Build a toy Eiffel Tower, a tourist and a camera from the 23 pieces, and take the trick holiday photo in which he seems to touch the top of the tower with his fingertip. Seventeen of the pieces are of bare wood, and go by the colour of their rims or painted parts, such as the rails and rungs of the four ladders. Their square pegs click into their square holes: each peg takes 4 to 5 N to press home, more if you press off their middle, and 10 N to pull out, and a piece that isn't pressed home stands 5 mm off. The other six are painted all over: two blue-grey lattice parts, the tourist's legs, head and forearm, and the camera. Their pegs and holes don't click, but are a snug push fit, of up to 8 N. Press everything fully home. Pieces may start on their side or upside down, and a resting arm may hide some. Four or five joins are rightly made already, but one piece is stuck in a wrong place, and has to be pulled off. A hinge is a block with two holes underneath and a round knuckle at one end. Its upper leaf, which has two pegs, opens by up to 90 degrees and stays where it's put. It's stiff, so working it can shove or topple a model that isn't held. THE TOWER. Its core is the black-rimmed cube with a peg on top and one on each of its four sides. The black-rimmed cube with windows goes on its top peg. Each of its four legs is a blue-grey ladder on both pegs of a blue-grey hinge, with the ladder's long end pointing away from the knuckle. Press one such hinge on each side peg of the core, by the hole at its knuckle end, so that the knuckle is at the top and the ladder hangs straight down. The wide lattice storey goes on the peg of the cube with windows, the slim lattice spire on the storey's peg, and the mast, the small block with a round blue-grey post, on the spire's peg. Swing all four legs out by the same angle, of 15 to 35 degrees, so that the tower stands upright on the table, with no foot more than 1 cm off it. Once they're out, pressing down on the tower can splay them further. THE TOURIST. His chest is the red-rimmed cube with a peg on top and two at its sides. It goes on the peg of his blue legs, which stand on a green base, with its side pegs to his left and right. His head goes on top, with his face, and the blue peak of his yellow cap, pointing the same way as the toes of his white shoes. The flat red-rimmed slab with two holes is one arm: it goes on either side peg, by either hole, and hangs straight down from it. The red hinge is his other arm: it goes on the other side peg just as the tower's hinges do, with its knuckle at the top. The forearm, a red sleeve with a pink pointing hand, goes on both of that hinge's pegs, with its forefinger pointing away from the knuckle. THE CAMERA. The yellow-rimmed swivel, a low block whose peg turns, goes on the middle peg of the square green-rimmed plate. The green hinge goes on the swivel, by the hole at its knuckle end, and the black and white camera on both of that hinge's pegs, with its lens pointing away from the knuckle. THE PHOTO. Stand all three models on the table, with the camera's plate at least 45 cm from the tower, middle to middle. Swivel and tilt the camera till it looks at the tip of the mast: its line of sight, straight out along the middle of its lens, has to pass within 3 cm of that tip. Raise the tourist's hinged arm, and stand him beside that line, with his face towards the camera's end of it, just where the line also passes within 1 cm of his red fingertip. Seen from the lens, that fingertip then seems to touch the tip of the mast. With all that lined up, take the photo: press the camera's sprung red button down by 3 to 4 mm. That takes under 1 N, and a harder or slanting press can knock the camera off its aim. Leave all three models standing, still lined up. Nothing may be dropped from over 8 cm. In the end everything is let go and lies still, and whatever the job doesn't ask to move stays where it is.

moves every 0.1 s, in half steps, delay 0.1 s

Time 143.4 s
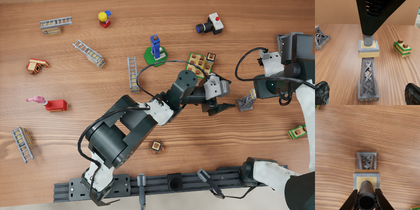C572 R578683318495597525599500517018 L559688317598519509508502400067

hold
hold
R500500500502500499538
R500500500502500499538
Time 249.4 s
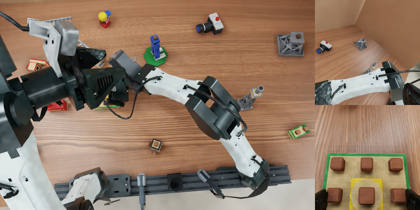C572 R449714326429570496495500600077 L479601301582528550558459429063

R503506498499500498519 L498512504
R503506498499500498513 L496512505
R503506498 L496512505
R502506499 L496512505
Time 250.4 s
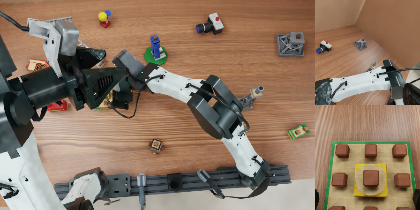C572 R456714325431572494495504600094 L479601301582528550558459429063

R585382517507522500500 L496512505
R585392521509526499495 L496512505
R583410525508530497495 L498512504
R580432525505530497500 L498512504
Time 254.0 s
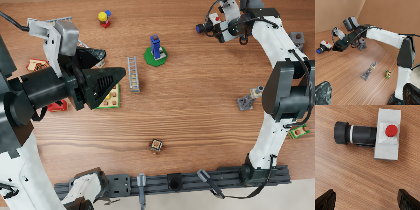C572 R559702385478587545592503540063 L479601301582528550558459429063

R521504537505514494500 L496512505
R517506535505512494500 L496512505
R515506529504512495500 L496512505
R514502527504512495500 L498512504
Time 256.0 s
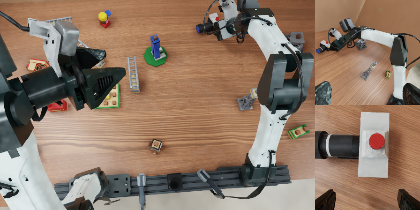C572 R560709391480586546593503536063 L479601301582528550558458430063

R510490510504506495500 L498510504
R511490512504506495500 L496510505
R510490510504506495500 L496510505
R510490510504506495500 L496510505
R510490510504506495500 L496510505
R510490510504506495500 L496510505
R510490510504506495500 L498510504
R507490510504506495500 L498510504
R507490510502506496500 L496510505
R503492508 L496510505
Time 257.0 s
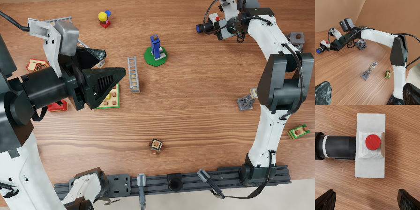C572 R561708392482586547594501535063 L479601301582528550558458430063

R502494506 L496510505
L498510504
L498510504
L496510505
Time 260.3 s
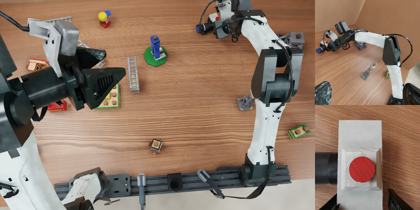C572 R560718398484586548595500533032 L479601301582528550558458430063

R492500498500498500485 L498510504
R492500498500498500485 L496510505
R492500498500498500485 L496510505
R492500498 L496510505
R492500498 L496510505
R492500498 L496510505
R492500498 L498510504
R492500498 L498510504
R492500498 L496510505
R492500498 L496510505
R493500497 L496510505
R494500499 L496510505
R494500499 L496510505
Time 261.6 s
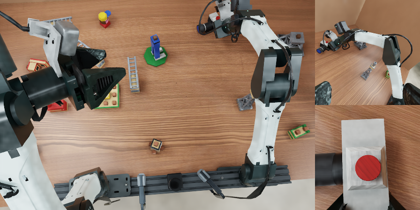C572 R560718398484586548595499533033 L479601301582528550558458430063

L498510504
L498510504
L498510504
R499478498 L496510505
R499454498502500499490 L496510505
R501430497503496501490 L496510505
R502410499507494503490 L496510505
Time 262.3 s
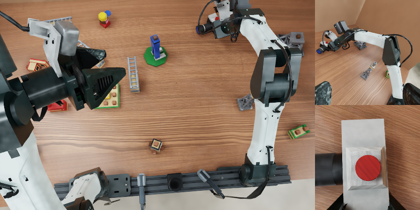C572 R559717396484588544594500533033 L479601301582528550558458430063

R515416480511488502490 L498510504
R525426456512484504490 L498510504
R531436442509484503490 L496510505
R529444433509480503490 L496510505
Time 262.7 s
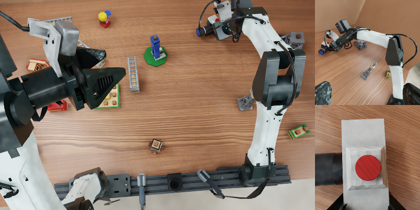C572 R560712388482589542592500540033 L479601301582528550558458430063

R529452426509478503490 L498510504
R523458428508480504490 L498510504
R516458428511478505490 L498510504
R513462423512478506490 L496510505
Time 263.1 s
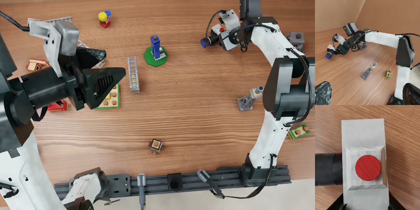C572 R563711378479589541588500547033 L479601301582528550558458430063

R513464423511478505490 L496510505
R512478433511480505490 L496510505
R510490447512484506490 L498510504
R507498451509486506490 L498510504
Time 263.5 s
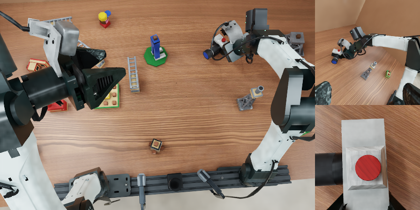C572 R564712367475588540584499555033 L479601301582528550558458430063

R507492464506490505490 L498510504
R506490481507494507490 L498508504
R505488494509496506490 L496508505
R505494494509498506490 L496508505
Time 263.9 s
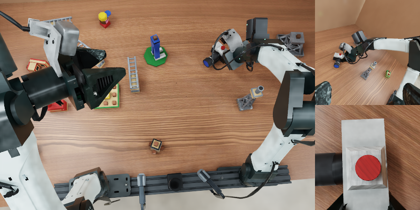C572 R564715364473588539582499557033 L479601301582528550558458430063

R506498491506498505490 L498508504
R506498491505498507490 L498508504
R506500491503498505490 L498508504
R506504491502498506490 L496508505
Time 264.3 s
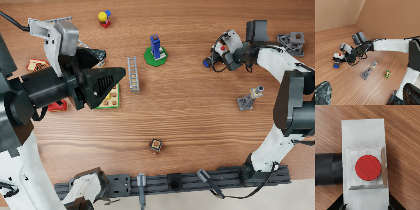C572 R564716364473587541582498558033 L479601301582528550558458430063

R506508488502498506490 L496508505
R506510488500500507490 L496508505
R506510488499500506490 L498508504
R506508488499500506490 L498508504
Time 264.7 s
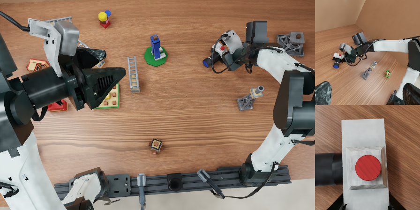C572 R564717364473586542582497558033 L479601301582528550558458430063

R506508488499500506490 L498508504
R507510485497500507490 L496508505
R507508485497500507490 L496508505
R505508487497500507490 L498508504
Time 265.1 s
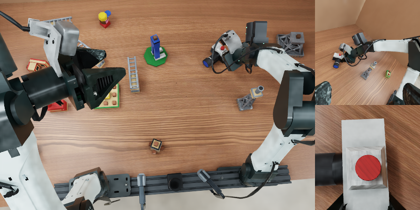C572 R564717364473586543581497558033 L479602301582528550558458430063

R505508487497500507490 L498508504
R505508487497498507490 L498508504
R505508487497498507490 L496508505
R505506487497500507490 L496508505
R506506488 L496508505
R506506488 L498508504
R506506488 L498508504
R506506488 L498508504
R506506488 L497506502
R505504489 L497506502
R502502492 L498506501
R503502493 L499506503
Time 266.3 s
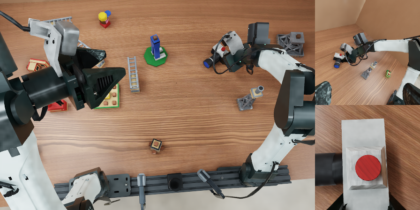C572 R564718364471586542582500558033 L479602301582529550558458430063

R503502493 L499506503
R503502493 L498506501
R501502494 L497506502
R501502494 L499506503
R501502494 L499506503
R503502493 L498506501
R501502494 L497504502
R501502494 L498504501
R501502494 L498504501
R501502494499500498537 L498504501
R501502494499500498537 L499504503
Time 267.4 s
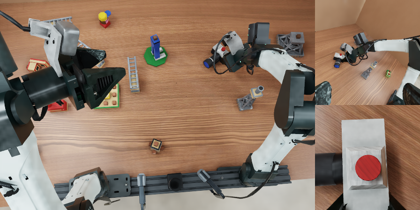C572 R564718363470586542582500558045 L479602301582529550558458430063

R502500496500500500523 L499504503
R502496499 L499504503
R502496499 L498504501
R503496501 L498504501
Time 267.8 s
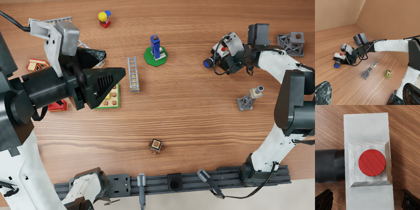C572 R564719363470586541582501558068 L479602301582529550558458430063

R507476495 L498504501
R510458490 L499504503
R518422490506502501500 L499504503
R523386501514504500500 L498504501
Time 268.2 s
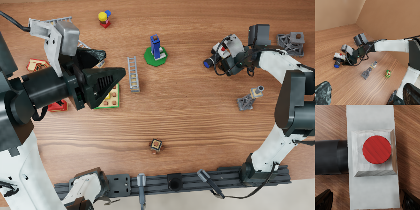C572 R565718359470588537582504557068 L479602301582529550558458430063

R512390514507516500500 L497504502
R500410524498526501500 L498504501
R497434527490538502505 L499504503
R495446525485544503505 L499504503
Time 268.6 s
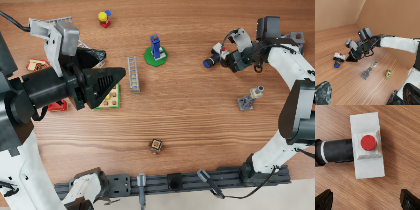C572 R567706358471589536587508549071 L479602301582529550558458430063

R495454528483546504500 L498504501
R497464527483550504500 L497504502
R497474524481550504500 L498504501
R496474522481550501500 L499504503
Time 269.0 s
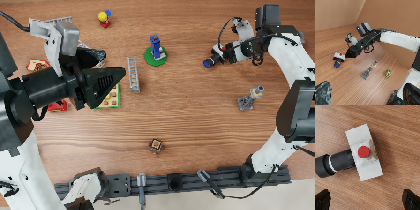C572 R565701360475592531595516528073 L479602301582529550558458430063

R497474527483552500507 L499504503
R495474525483552500507 L499504503
R497476524483552500505 L498504501
R497480524484552499500 L497504502
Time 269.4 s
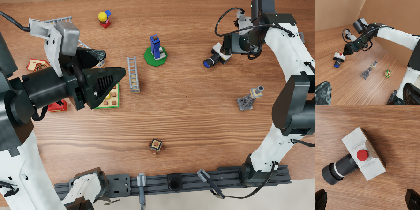C572 R564698362479595524598521503080 L479602301582529550558458430063

R497482524486552497500 L499504503
R498484521485552496500 L499504503
R498486521485554496505 L499504503
R498486521485554493505 L497504502
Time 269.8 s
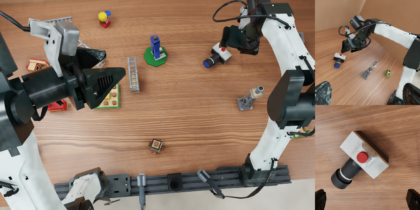C572 R563696363483597518595521477084 L479602301582529550558458430063

R498490521485554493505 L497504502
R498492521487554492500 L498504501
R498492521489554491500 L499504503
R498494521488554489500 L499504503
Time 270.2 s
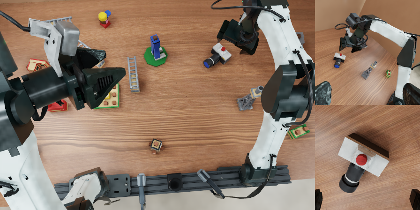C572 R562696365487599511586516452088 L479602301582529550558458430063

R496494522489552488505 L498504501
R496496522490552485505 L498504501
R498502521491552484500 L498504501
R498504521493550483500 L499504503
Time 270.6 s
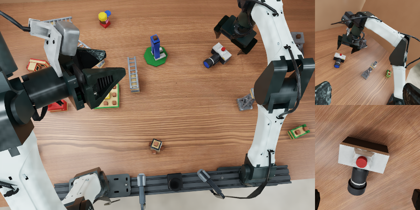C572 R561696367492600504572508431093 L479602301582529550558458430063

R500512517496540483500 L499504503
R502516513500528486500 L498504501
R504516509501520487500 L498504501
R505514507501514487500 L498504501
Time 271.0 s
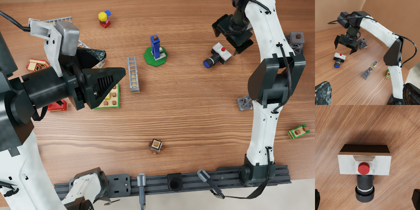C572 R560698369496600502560504420093 L479602301582529550558458430063

R502514503499508488500 L499504503
R503520501498504490500 L499504503
R503526501498502490500 L498504501
R503530501495502489500 L498504501
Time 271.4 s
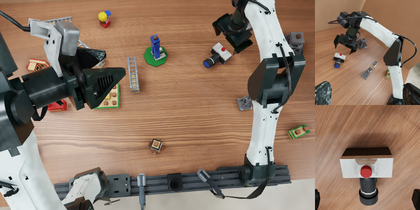C572 R561700369496600502558504418093 L479602301582529550558458430063

R503522498498500490500 L499504503
R503516501498500490500 L499504503
R503508498498500490500 L498504501
R503504501500500490500 L497504502
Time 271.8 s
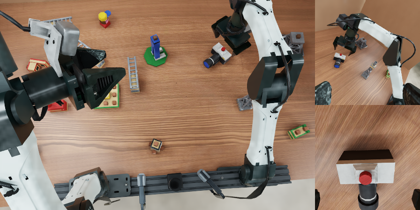C572 R561702369497600501557503418093 L479602301582529550558458430063

R503504501500500490500 L498504501
R504504499500500490500 L498504501
R504504499500500490500 L498504501
R504504499500500490500 L498504501
R503500501500500490500 L499504503
R503500501500500490500 L499504503
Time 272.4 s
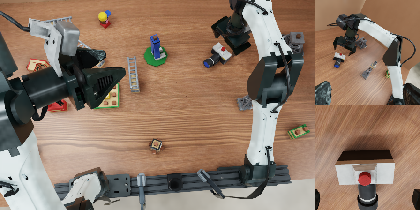C572 R561703369497600501557503418093 L479602301582529550558458430063

R503500501500500490500 L499504503
R503500501500500490500 L498504501
R503500501500500490500 L498504501
R503500501502500492500 L499504503
R502500503 L499504503
L498504501
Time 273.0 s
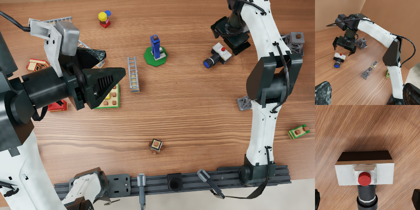C572 R561703369500600501558501418093 L479602301582529550558458430063

L497504502
L498504501
L499504503
R498520501500496500500 L499504503
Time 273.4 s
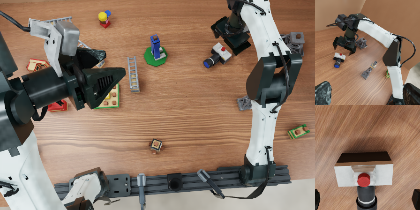C572 R561703369501600501557500418093 L479602301582529550558458430063

R496538501500492500500 L498504501
R495552496497490499500 L498504501
R494550492497490499500 L499504503
R498536494497490499500 L499504503
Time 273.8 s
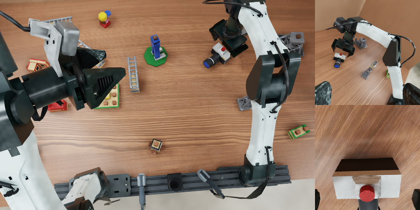C572 R560710370501600502559501419093 L479602301582529550558458430063

R499530491497490499500 L498504501
R501526497499492498500 L497504502
R501526494497492499500 L498504501
R499524496497492499500 L499504503
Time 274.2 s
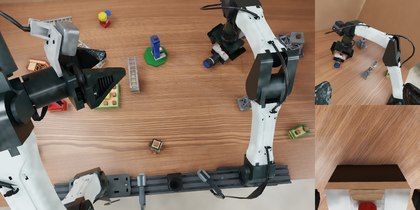C572 R560714370501600502561501420093 L479602301582529550558458430063

R498526494497492499500 L499504503
R498528494497494499500 L498504501
R500530493494494499500 L497504502
R500524493494494499500 L498504501
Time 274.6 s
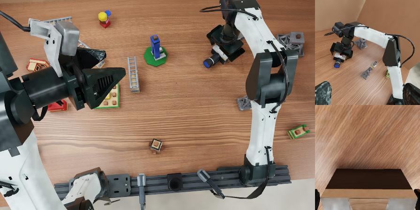C572 R560716370501600502562501421093 L479602301582529550558458430063

R501520494497496499500 L499504503
R501512497 L499504503
R501508497 L498504501
R501506497 L498504501
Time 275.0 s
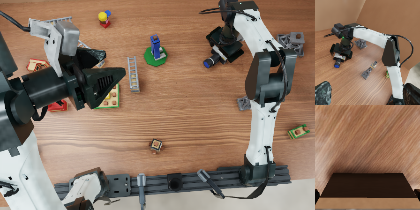C572 R560718370501600501562500421093 L479602301582529550558458430063

R501506497 L499504503
R501506497 L499504503
R501506497 L498504501
R501506497 L497504502
R501506497 L498504501
R501506497 L499504503
R501504497 L499504503
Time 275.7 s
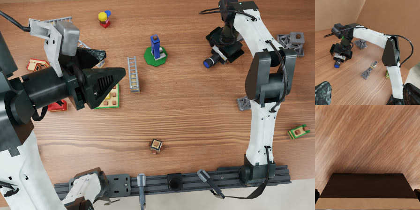C572 R560718370501600501563500422093 L479602301582529550558458430063

R501504497 L498504501
L498504501
L499504503
L499504503
